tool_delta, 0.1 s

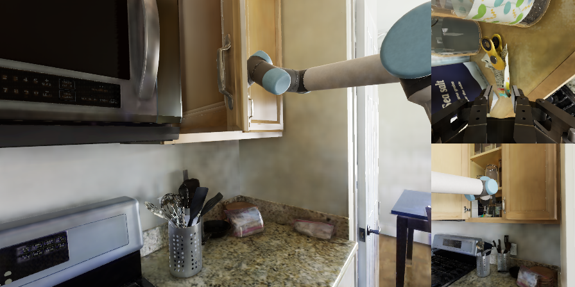R -43 -72 801, -76 65 7, 65 76 -7, 27. Camera 497, 0 4 100, 100 3 0

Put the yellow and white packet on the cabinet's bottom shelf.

R498498496500500500501
